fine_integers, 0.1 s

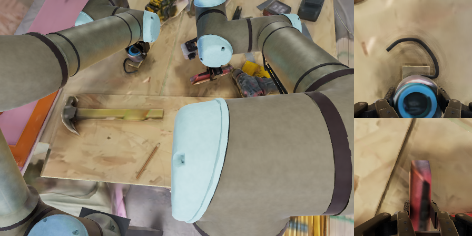R 591 24 60, -1 0 -100, 87 50 -1, 33. L 653 324 44, 0 0 -100, 23 97 0, 67. Camera 96 -67 781, 38 21 -90, 22 -97 -13
59076,2354,6014,-15650,-27163,80,3318,65289,32421,4373,-3604,-31190,-14,6721

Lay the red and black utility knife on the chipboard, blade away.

58198,2035,6579,-14951,-27602,21,0,65307,32462,4365,-3632,-31178,-25,8715
